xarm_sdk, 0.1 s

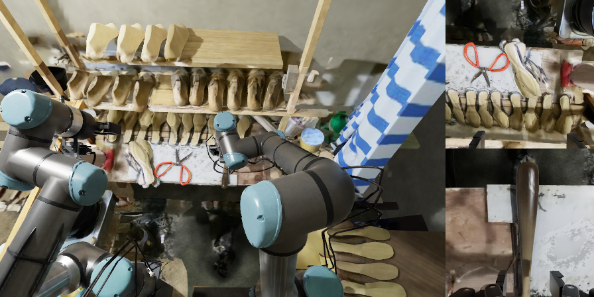R 520 -8 69, 15 0 -99, 3 100 0, 50. L 377 362 423, 49 0 -87, 0 100 0, 88. Camera -91 -33 1047, 56 4 -83, 4 -100 -1
right.set_servo_cartesian([519.7, -8.0, 68.8, 179.9, 8.9, 178.5])
right.set_gripper_position(481)
left.set_servo_cartesian([377.0, 362.1, 422.8, -179.8, 29.3, -179.7])
left.set_gripper_position(850)

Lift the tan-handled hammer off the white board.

right.set_servo_cartesian([520.2, -9.0, 51.8, 180.1, 6.3, 178.5])
right.set_gripper_position(435)
